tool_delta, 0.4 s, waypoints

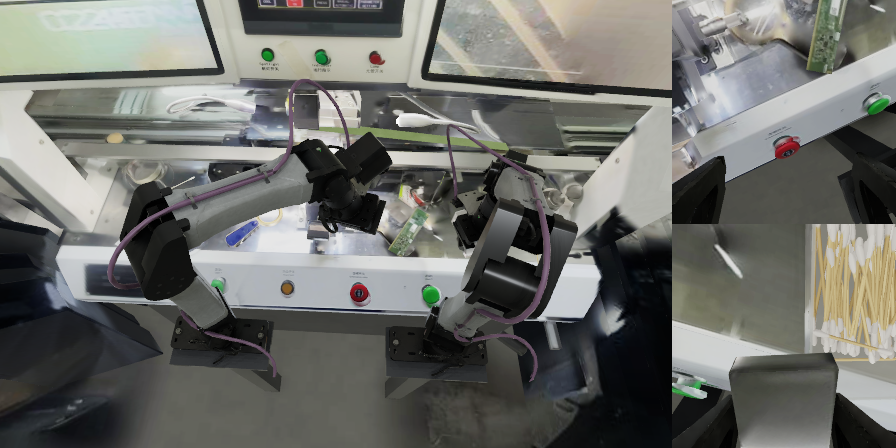R 304 783 386, -1 100 -1, 96 1 27, 47. L 42 679 384, 29 94 16, 90 -21 -38, 66. Camera 857, -1 87 49, 100 1 0

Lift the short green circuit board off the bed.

R479518488500500508489 L517528549511485512499
